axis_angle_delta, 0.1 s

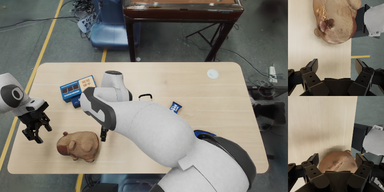R 360 180 115, -61 20 -77, -79 -6 61, 77. L 338 477 114, -57 -29 -77, -79 -6 61, 76. Camera 238 -24 892, 39 2 -92, 5 -100 -1

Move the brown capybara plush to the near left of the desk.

right position: 1.7 -0.7 1.7; rotation: -0.67 0.74 -0.07 0.5; gripper: 8.5
left position: 1.4 0.9 2.0; rotation: -0.10 0.99 0.09 0.5; gripper: 8.5
